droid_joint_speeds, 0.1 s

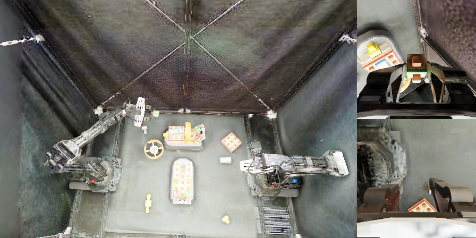R joints -1 -45 45 0 89 89, 1 -333 199, 0 0 -100, 0 100 0, 45. L joints 54 -14 26 -20 39 -99, 301 177 233, 36 -55 -75, 85 -15 51, 31. Camera -219 19 1228, 44 2 -90, 3 -100 0

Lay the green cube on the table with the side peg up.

[0.00, 0.00, 0.00, 0.00, 0.00, 0.00, 0.15, -0.20, 0.16, -0.16, -0.11, -0.01, 0.62, 1.00]
